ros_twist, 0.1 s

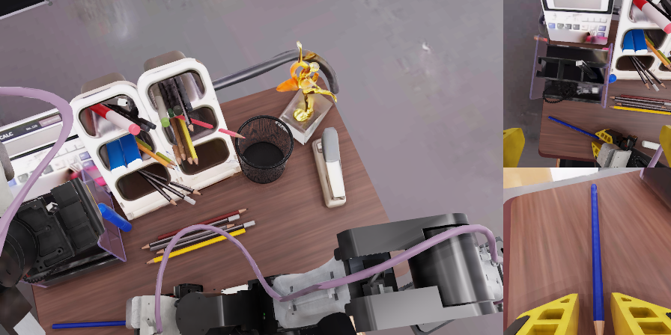R 166 251 12, 32 80 -51, 93 -38 -1, 22. L 273 275 306, 46 0 -89, 1 -100 1, 94. Camera 72 113 793, 31 -15 -94, -43 -90 0

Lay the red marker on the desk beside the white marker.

right_twist: {linear: {x: 0.002, y: -0.003, z: 0.059}, angular: {x: -0.02, y: 0.03, z: -0.01}}
right_gripper: {position: 0.027}
left_twist: {linear: {x: 0.000, y: 0.000, z: 0.000}, angular: {x: 0.00, y: 0.00, z: 0.00}}
left_gripper: {position: 0.094}
